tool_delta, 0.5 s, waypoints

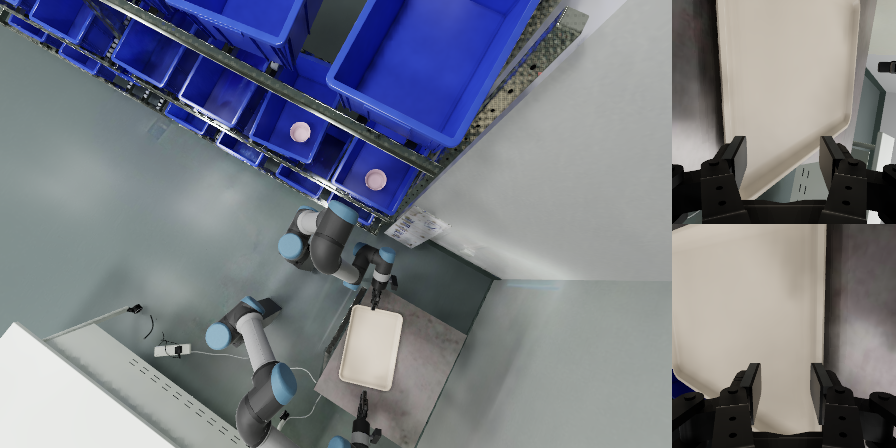R 128 1425 -547, 16 71 68, -17 70 -69, 32. L 183 1418 -129, -18 54 -82, -11 -84 -53, 46. Camera 1509, 0 98 19, 100 0 0

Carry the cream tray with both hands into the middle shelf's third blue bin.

R504516519500500499500 L501486523498499501501
